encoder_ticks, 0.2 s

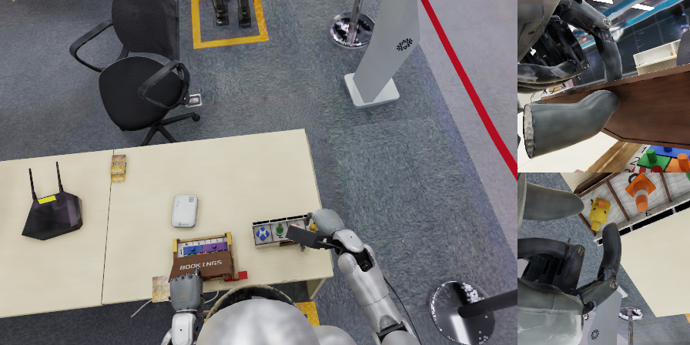R joints -14 -15 20 -101 44 35 20, 413 -175 158, -14 31 -94, 91 42 0, 21, tips -44 150 33, -12 170 84, -19 120 31, -40 123 35, -59 115 34. L joints 19 10 -30 -107 -89 13 32, 294 179 145, 60 5 -80, -80 -6 -60, 4, tips 45 -121 78, 39 -137 114, 16 -111 61, -1 -116 67, -23 -112 66. Camera 35 -6 1305, 46 -1 -89, -6 -100 -2
1891,1877,2271,900,2552,2446,2274,21,-44,150,33,-12,170,84,-19,120,31,-40,123,35,-59,115,34,2268,2164,1706,830,1034,2198,2408,4,45,-121,78,39,-137,114,16,-111,61,-1,-116,67,-23,-112,66

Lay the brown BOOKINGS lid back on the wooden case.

1891,1877,2271,900,2552,2446,2274,23,-44,150,33,-12,170,84,-19,120,31,-40,123,35,-59,115,34,2262,2163,1707,855,1036,2216,2405,0,45,-121,78,39,-137,114,16,-111,61,-1,-116,67,-23,-112,66
